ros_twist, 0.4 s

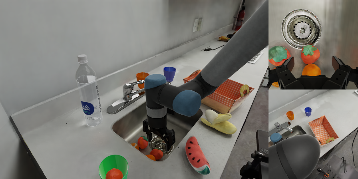R 484 63 -74, -14 1 -99, -99 -1 14, 82. Camera 250 454 457, 59 -62 -51, -73 -68 -1

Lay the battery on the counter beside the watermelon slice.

twist: {linear: {x: 0.000, y: 0.000, z: 0.000}, angular: {x: 0.00, y: 0.00, z: 0.00}}
gripper: {position: 0.082}
